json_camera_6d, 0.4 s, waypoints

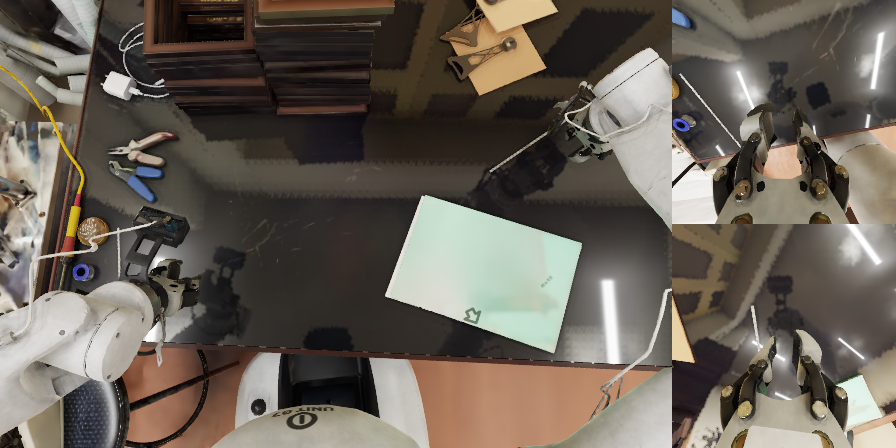R 448 -152 781, 21 3 98, 57 80 -15, 22. L -248 91 693, 10 -12 99, 96 25 -6, 23. Camera 775, 0 -19 -98
{"right": {"position": [0.448, -0.152, 0.781], "rotation": [0.791, -0.592, -0.151, 0.573, 0.805, -0.153], "gripper": 0.022}, "left": {"position": [-0.248, 0.091, 0.693], "rotation": [0.244, -0.960, -0.139, 0.965, 0.255, -0.064], "gripper": 0.023}}

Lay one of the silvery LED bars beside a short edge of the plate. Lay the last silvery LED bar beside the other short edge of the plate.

{"right": {"position": [0.448, -0.152, 0.781], "rotation": [0.790, -0.594, -0.152, 0.575, 0.804, -0.152], "gripper": 0.022}, "left": {"position": [-0.383, 0.098, 0.717], "rotation": [-0.116, -0.991, -0.070, 0.993, -0.118, 0.026], "gripper": 0.022}}
